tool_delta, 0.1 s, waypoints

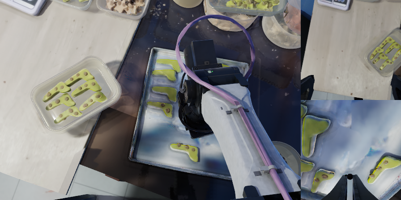R 99 685 143, -1 100 0, 26 0 -97, 6. L -339 428 199, 8 88 47, 98 1 -19, 90. Camera 756, 0 96 27, 100 0 0

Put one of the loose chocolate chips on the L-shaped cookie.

R472471494499500520496
